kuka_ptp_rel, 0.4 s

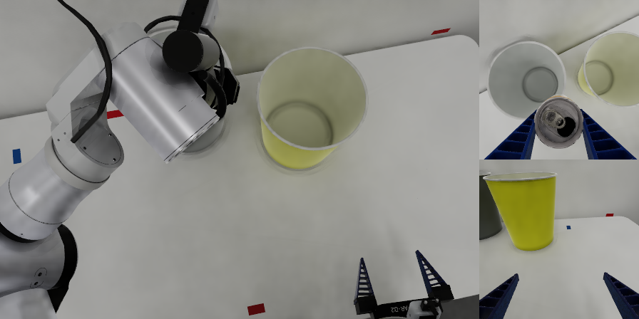R joints 63 -10 15 -120 -2 -27 -87, 184 -253 148, 97 -7 -21, -8 -100 -1, 103. L joints -86 37 -36 -90 62 99 54, 495 20 389, 45 -23 -86, -44 -90 0, 52. Camera 188 32 1034, 26 -6 -96, -21 -98 0

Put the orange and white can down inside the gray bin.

L: PTP_REL {A1 -1.84, A2 -0.89, A3 -3.78, A4 13.82, A5 -1.50, A6 -7.09, A7 4.95}
L: GRIP(45.3)
